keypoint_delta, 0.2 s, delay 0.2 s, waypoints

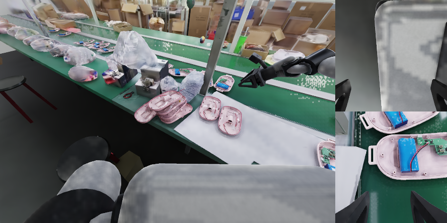R 386 339 529, -56 72 42, 60 0 80, 45. L -137 862 86, -2 100 5, 100 2 -3, 89. Base. Camera 413, 0 72 69, 100 0 0

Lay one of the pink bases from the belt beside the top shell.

R499501499498499498504500504 L501500500 B520502513
